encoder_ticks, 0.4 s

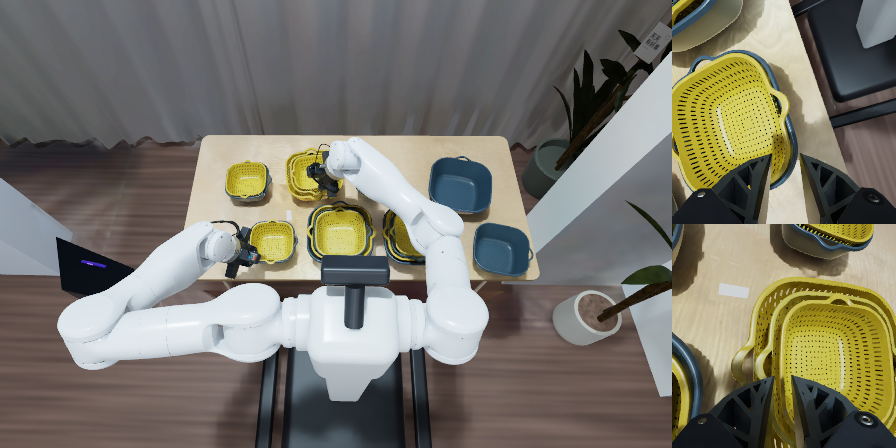R joints -25 -83 24 -61 -12 32 66, 543 88 120, 21 38 -90, 95 13 28, 12. L joints 36 11 -8 -129 -1 4 -45, 282 291 105, 24 -26 -94, -90 30 -31, 20. Camera -193 31 1240, 46 0 -89, 1 -100 0
1764,1106,2320,1354,1915,2413,2794,12,2456,2175,1955,584,2041,2098,1534,20

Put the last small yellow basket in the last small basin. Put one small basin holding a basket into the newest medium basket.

1768,1096,2318,1367,1915,2412,2793,12,2458,2178,1957,592,2040,2089,1534,21
